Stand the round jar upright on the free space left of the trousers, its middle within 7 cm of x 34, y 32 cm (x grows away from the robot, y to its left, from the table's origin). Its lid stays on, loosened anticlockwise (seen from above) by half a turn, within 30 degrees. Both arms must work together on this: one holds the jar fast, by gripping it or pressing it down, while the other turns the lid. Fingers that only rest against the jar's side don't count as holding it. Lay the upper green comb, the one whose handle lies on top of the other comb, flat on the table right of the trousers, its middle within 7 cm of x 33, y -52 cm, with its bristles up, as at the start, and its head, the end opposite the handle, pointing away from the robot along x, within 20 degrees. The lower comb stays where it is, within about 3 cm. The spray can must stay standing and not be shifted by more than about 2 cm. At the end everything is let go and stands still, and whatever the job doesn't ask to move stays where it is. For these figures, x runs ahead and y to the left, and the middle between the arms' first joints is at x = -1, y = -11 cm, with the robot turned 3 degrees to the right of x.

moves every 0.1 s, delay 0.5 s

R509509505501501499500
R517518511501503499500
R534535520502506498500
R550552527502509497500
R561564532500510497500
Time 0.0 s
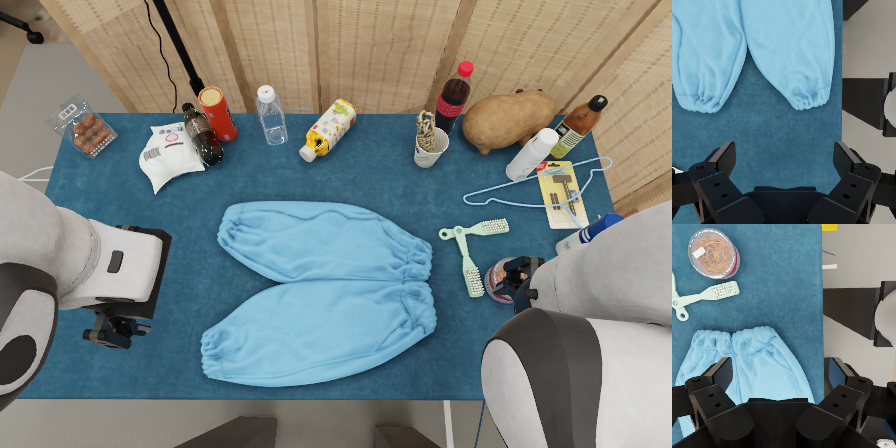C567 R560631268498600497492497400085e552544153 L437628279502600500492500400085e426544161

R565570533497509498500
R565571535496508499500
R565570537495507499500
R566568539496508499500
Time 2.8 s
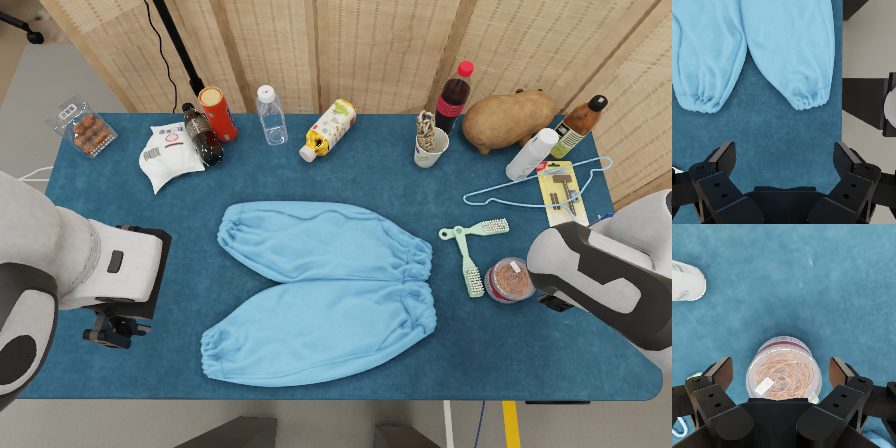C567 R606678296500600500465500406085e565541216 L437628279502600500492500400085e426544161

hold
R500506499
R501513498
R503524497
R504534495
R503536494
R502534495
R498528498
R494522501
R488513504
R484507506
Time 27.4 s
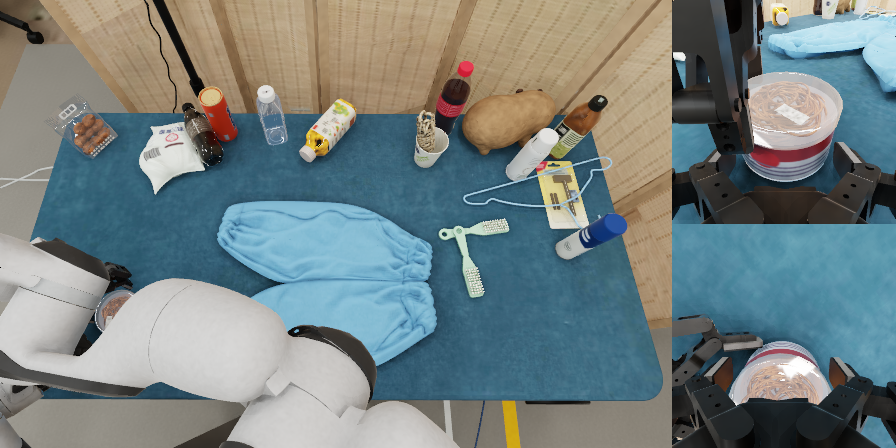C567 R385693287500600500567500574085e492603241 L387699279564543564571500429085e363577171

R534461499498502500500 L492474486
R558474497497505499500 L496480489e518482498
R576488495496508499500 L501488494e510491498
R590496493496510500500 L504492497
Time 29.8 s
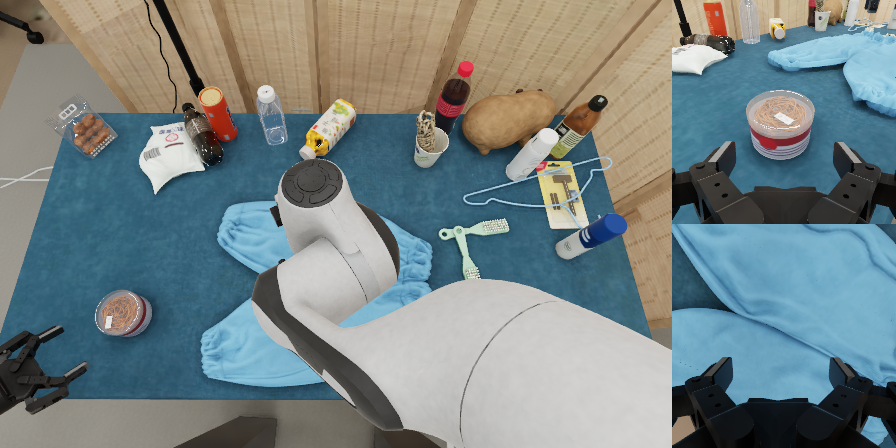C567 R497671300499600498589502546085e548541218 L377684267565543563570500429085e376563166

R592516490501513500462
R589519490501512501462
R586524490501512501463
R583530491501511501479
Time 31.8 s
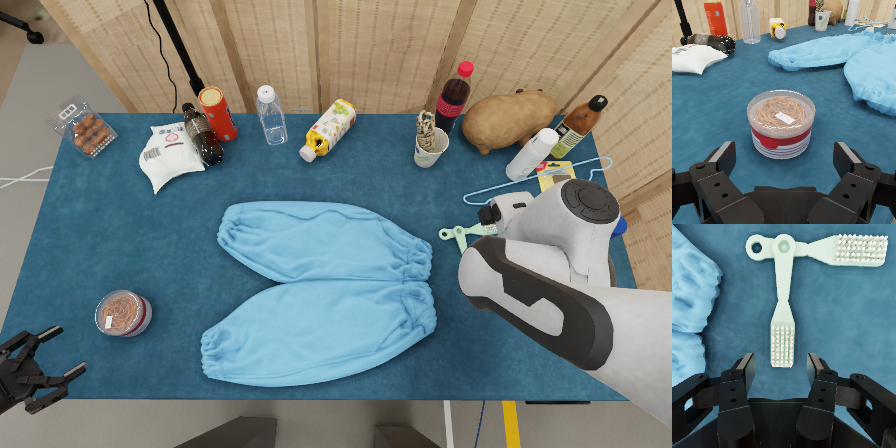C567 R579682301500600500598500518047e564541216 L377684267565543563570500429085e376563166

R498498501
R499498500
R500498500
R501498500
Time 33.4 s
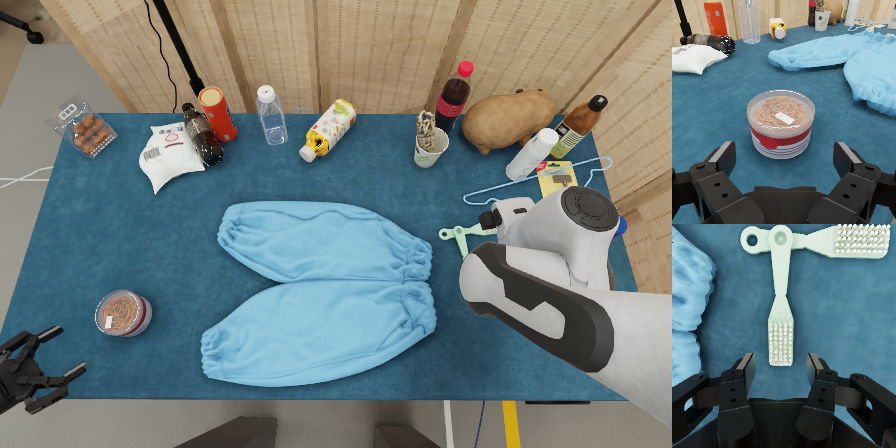C567 R579684300500600500599500517047e565541217 L377684267565543563570500429085e376563166

R499533502
R499528503
R499523504
R499518505
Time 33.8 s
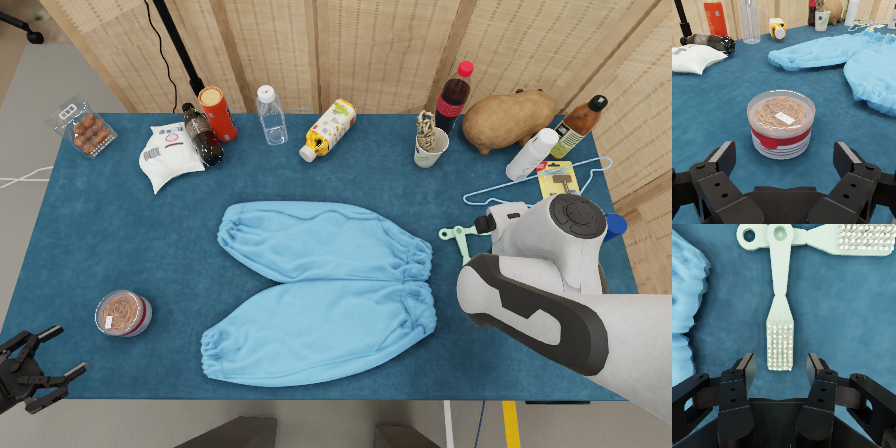C567 R579689300501600501599499517047e567543220 L377684267565543563570500429085e376563166

R500515506
R500512506
R501510505
R501509505
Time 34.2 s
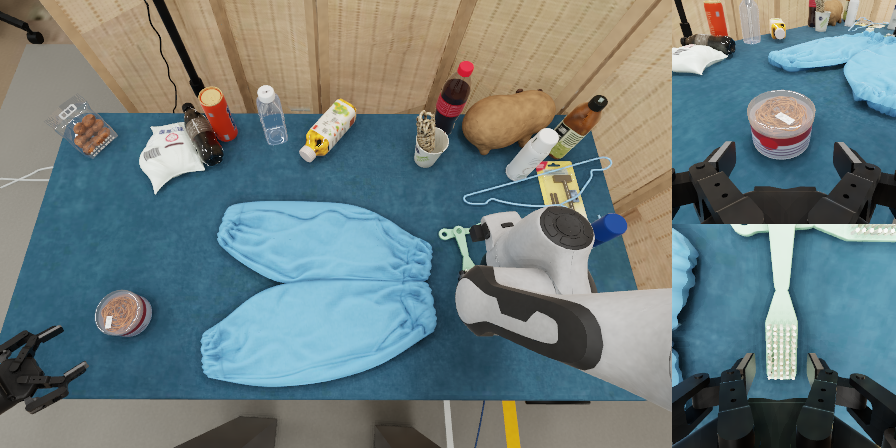C567 R579696298500600501599500517047e571546225 L377684267565542563570500429085e376563166

R501509504
R500508504500500500460
R500507503500500500460
R499504502500500500460
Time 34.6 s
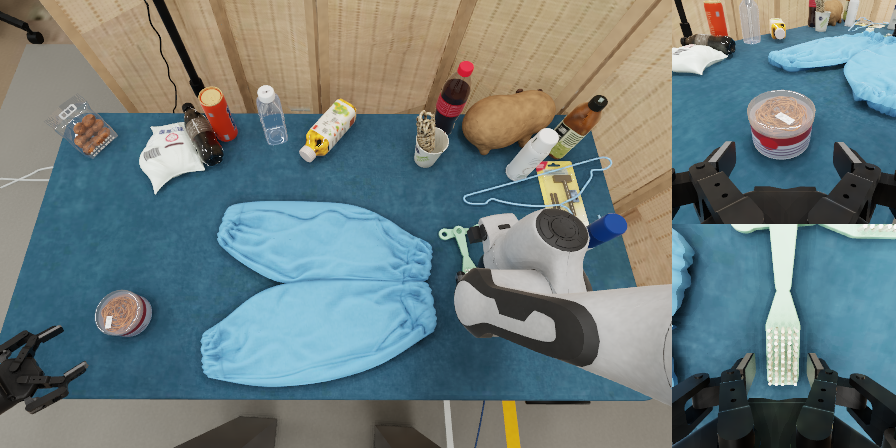C567 R579698299500600501599500517047e572547227 L377684267565542563570500429085e376563166

R500501501500500500470
R500502499499500500471
R500501498499500500471
R500501498499500500471
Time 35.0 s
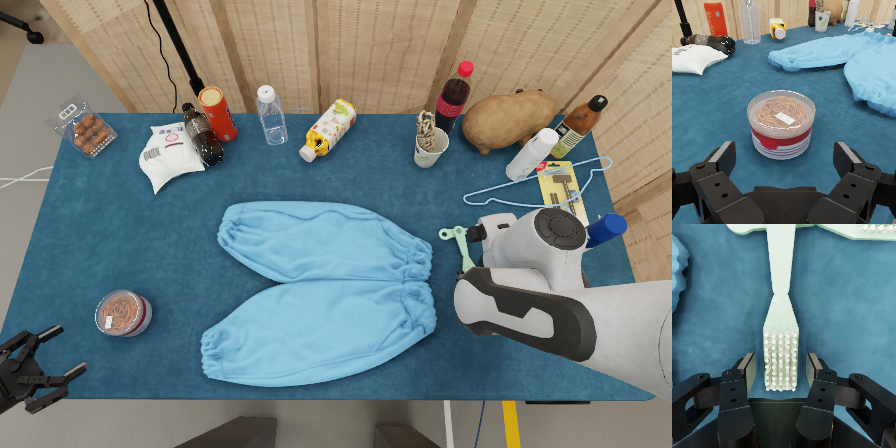C567 R579700300500600500599500517038e572548228 L377684267565542563570500429085e376563166

R500501498
R500501498
R500501498
R500501498
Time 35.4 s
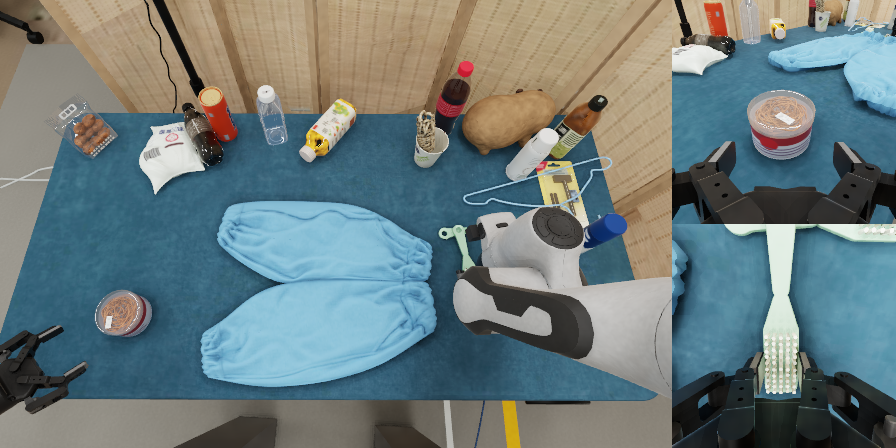C567 R579700300500600501599500517029e572548229 L377684267565542563570500429085e376563166

R500497498
R500492498
R500478498
R500465498
R500458498
R500454498
R501461497
R501470495
R500479493
R499485492
R498487491
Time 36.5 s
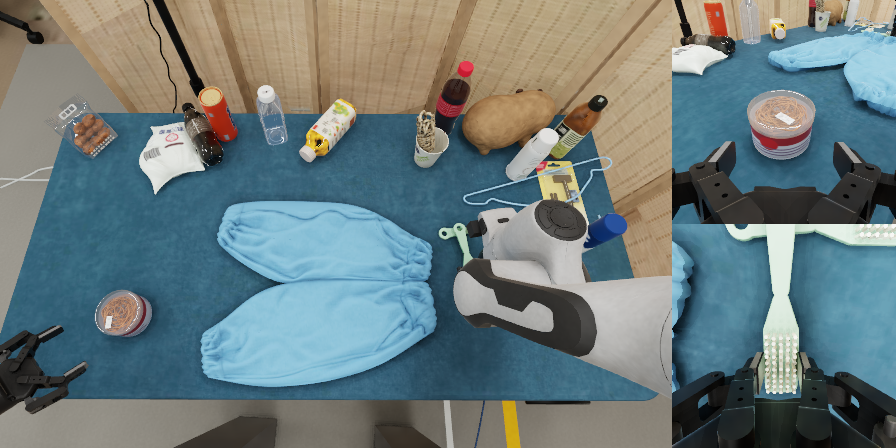C567 R579696301500600499599500516029e571547227 L377684267565542563570500429085e376563166

R498487492
R499487493
R500487495
R501490497
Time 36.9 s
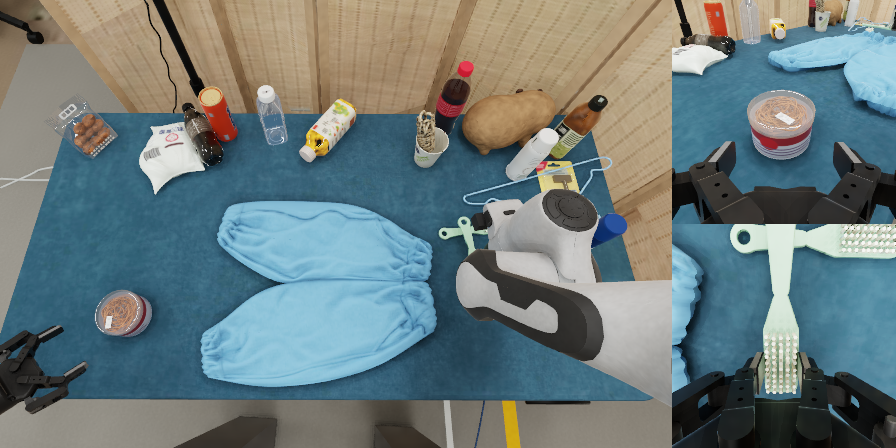C567 R579691302501600499599499516029e569544223 L377684267565542563570500429085e376563166

R501494499
hold
R500502501
R499503502
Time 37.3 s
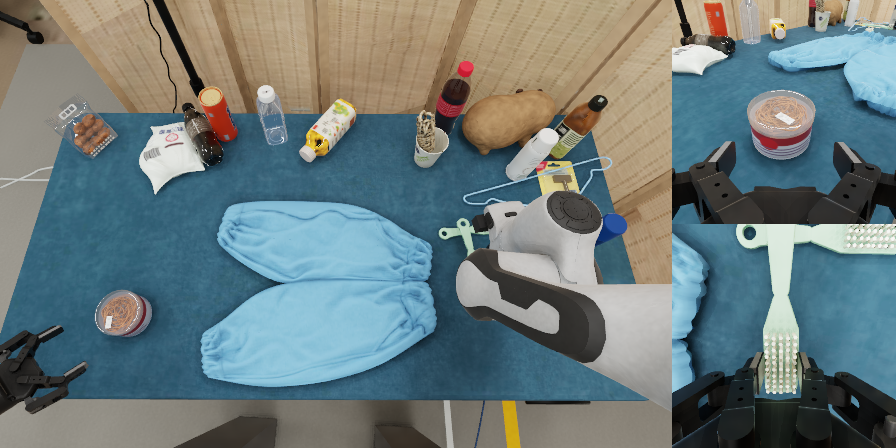C567 R579690300500600499599501517029e568544222 L377684267565542563570500429085e376563166

R499503502
R499503502
R499503502
R499503502
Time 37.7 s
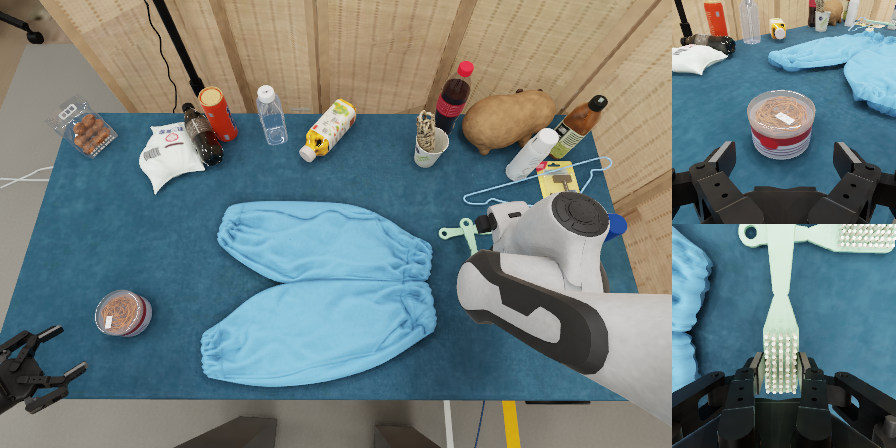C567 R579687299501600500599499517029e566542219 L377684267565542563570500429085e376563166

R499503502
R499503502
R499503502
R500503503
R500502503
R500501504
R501500504
R501500503
R501500502
hold
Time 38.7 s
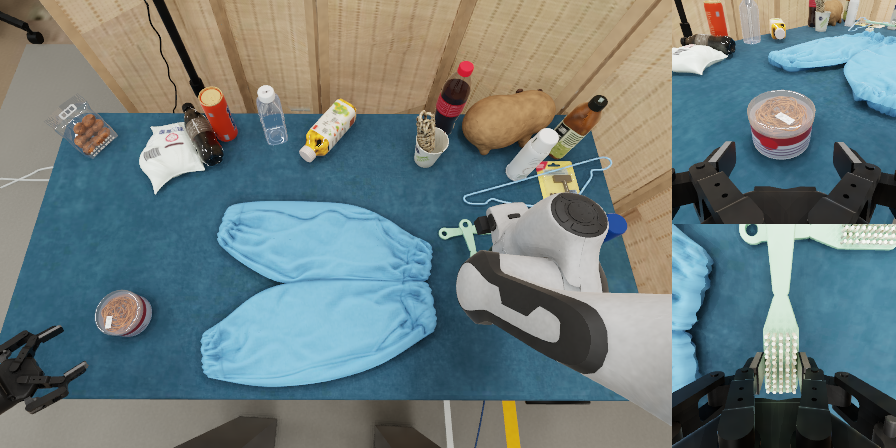C567 R579688299500600499599500517029e566542219 L377684267565542563570500429085e376563166

hold
hold
R501500499501506500490
R503500499501512500490
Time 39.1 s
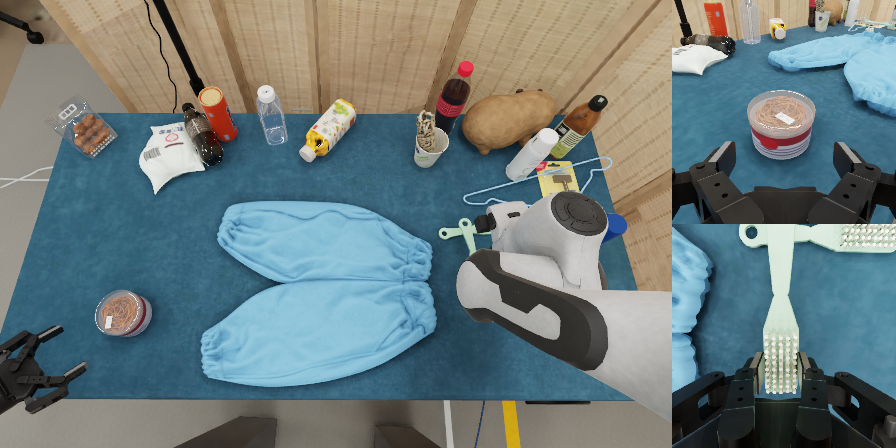C567 R579688300500600500599500517029e567543220 L377684267565542563570500429085e376563166

R504499497501523500490
R505499496500531500490
R506499495500539500490
R506499494500544499490
R506498494500547499490
R505498493500549499490
R504497493501549499490
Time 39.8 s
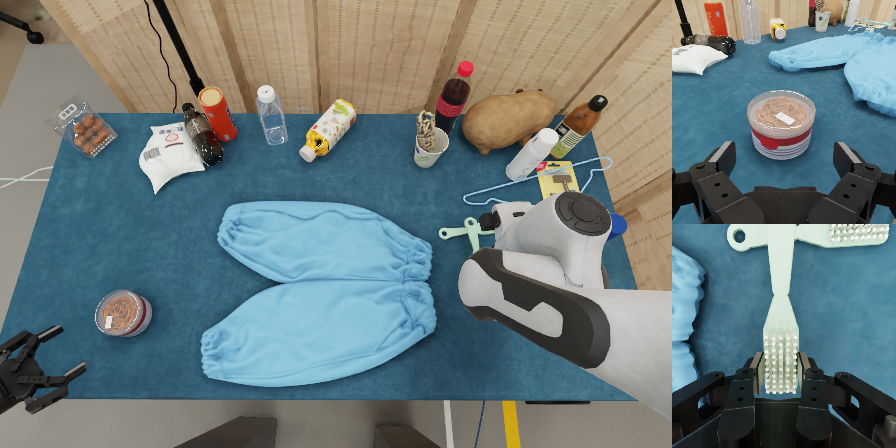C567 R580688300499600500600501505029e567543220 L377684267565542563570500429085e376563166

R505497492501549499490
R505497492501549499490
R505497491501549499490
R504496490501550499490
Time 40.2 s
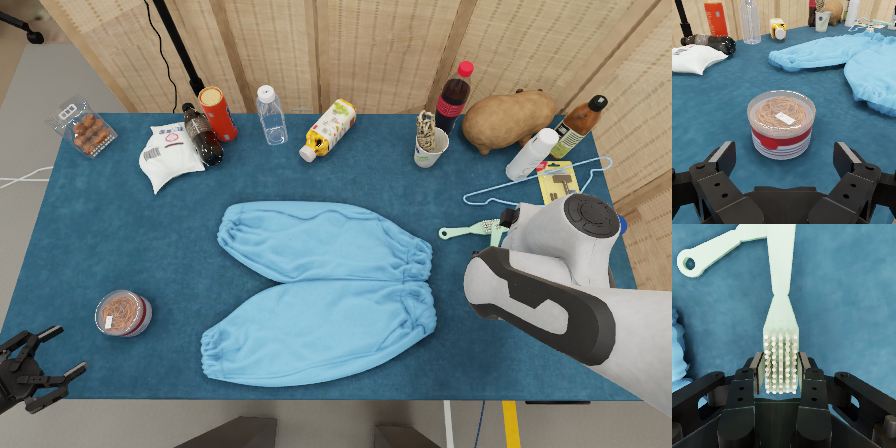C567 R582688299499600500593501463029e567543220 L377684267565542563570500429085e376563166

R503496490501550499490
R504495489501549499490
R506495489501549499490
R507495488501549499490
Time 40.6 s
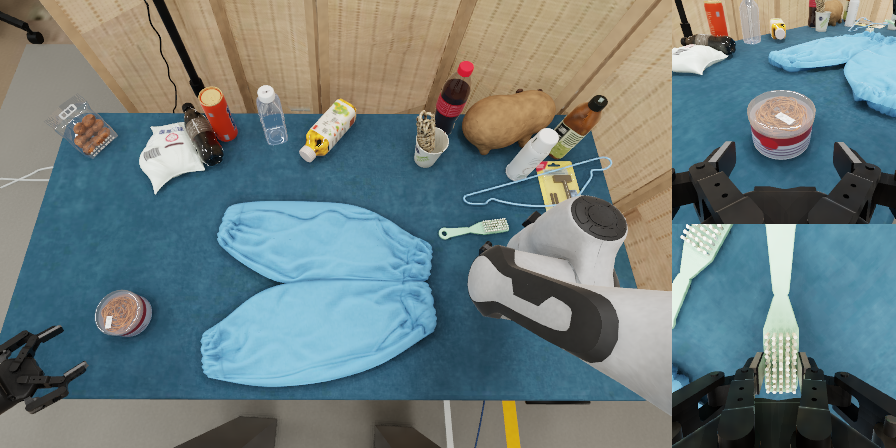C567 R585688298499600499564500423029e567543220 L377684267565542563570500429085e376563166

R508495488501549498490
R508495488501550498490
R507495488501550499490
R506495488501549499490
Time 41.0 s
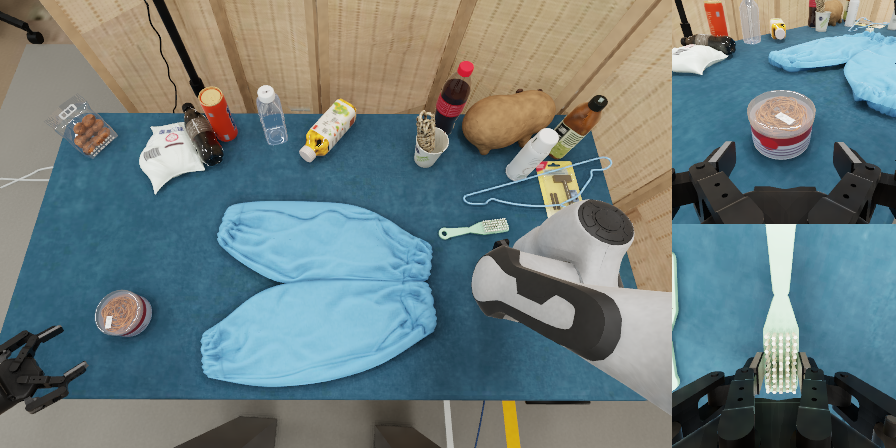C567 R587689297499600499520500402029e567543220 L377684267565542563570500429085e376563166

R505495488501549499490
R504496489501549499490
R503497490501549499490
R502497491501549499490
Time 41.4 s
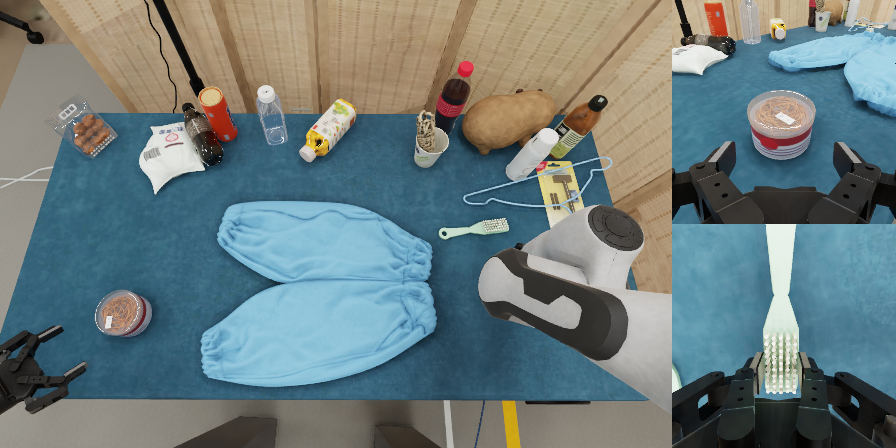C567 R590690295499600499471499404029e567543220 L377684267565542563570500429085e376563166

R501498491501550499490
R501501491501547499490
R502504491501544499490
R501511492501536499490
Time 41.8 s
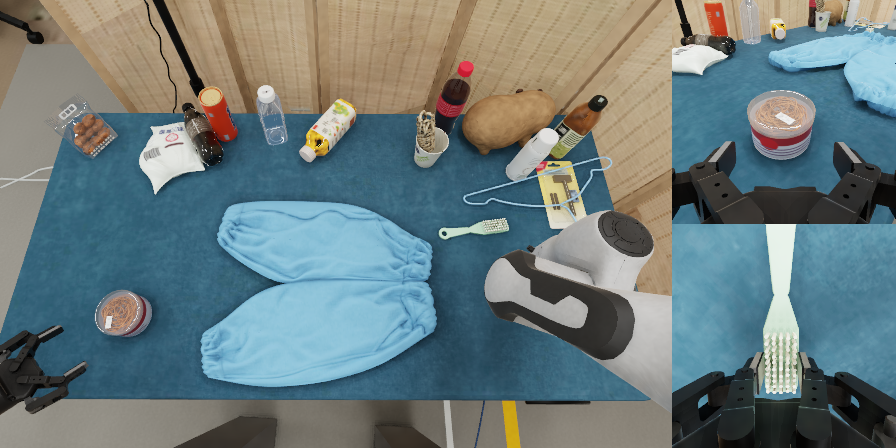C567 R593690293499600499430499429029e567543220 L377684267565542563570500429085e376563166

R500518494501530499490
R498521496501519499490
R497521497501512500490
R496517498500507500490
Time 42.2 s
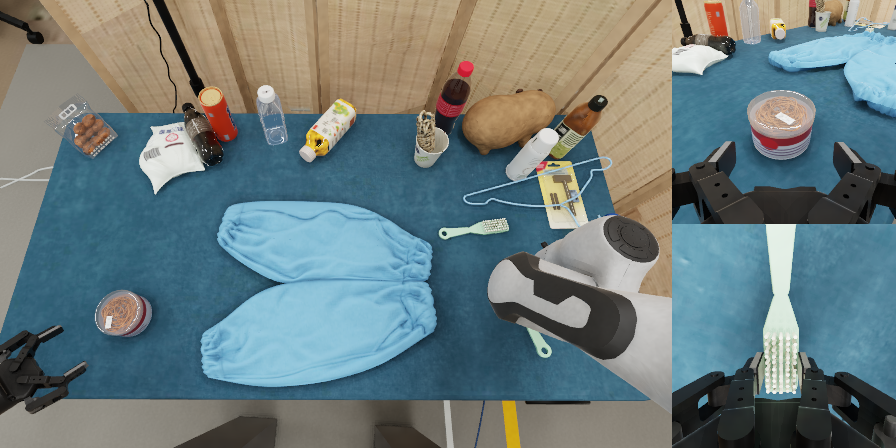C567 R595691291500600499405499470029e567543221 L377684267565542563570500429085e376563166

R497513499500505500490
R497507500501504499490
R498503502501503499490
R498501502501503499490
